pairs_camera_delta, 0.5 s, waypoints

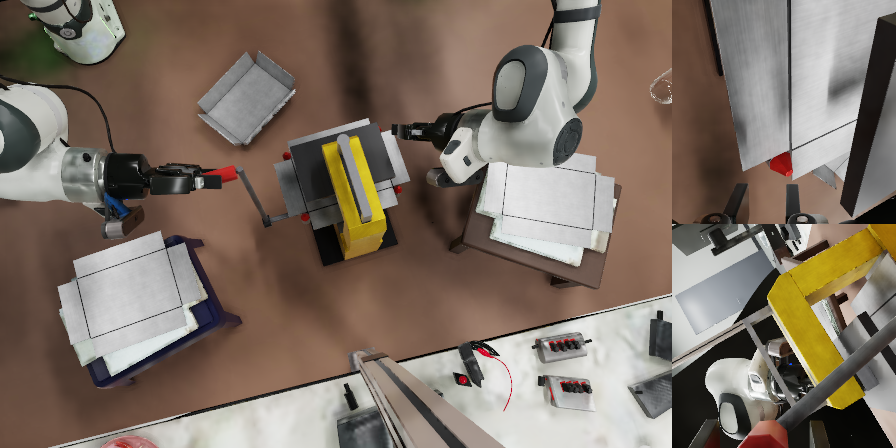R -200 -76 743, 99 1 15, -15 -29 94, 51. L 136 -195 918, -58 -22 78, -81 13 -57, 24. Camera 1078, 0 -21 -98

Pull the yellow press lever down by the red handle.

R: position x=+1 y=-2 z=+0 rotation rx=-0.3 ry=+0.0 rz=-0.2 grip=+1 | L: position x=-2 y=-2 z=+1 rotation rx=+0.1 ry=-0.2 rz=+0.1 grip=-1
